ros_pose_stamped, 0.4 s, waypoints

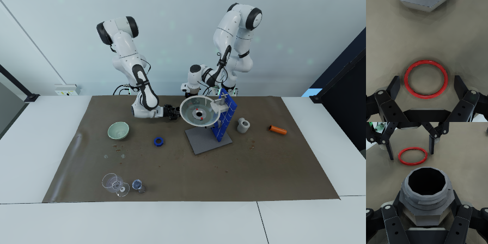R 327 -38 17, -34 84 -42, 93 37 -1, 67. L 250 66 2, 0 0 -100, -82 -57 0, 86. Camera 1044 -33 878, -59 3 -81, 2 100 2
right_pose: {position: {x: 0.3271, y: -0.0377, z: 0.0168}, orientation: {x: -0.475, y: -0.696, z: -0.300, w: 0.446}}
right_gripper: {position: 0.0673}
left_pose: {position: {x: 0.2499, y: 0.0662, z: 0.0024}, orientation: {x: 0.887, y: -0.463, z: -0.002, w: 0.001}}
left_gripper: {position: 0.0860}

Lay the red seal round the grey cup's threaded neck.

right_pose: {position: {x: 0.3269, y: -0.0375, z: 0.0169}, orientation: {x: -0.476, y: -0.696, z: -0.300, w: 0.446}}
right_gripper: {position: 0.0271}
left_pose: {position: {x: 0.2488, y: 0.0685, z: 0.0037}, orientation: {x: 0.887, y: -0.462, z: -0.004, w: -0.001}}
left_gripper: {position: 0.0848}
